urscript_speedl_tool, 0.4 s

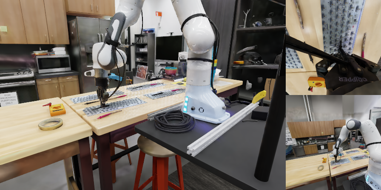R -230 335 912, -2 100 -2, 57 0 -82, 10. Camera 358, 0 29 96, 100 1 0

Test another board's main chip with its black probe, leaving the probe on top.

speedl(in_tool([0.000, 0.000, 0.006, 0.00, 0.00, 0.00]), a=5)
rq_move(254)
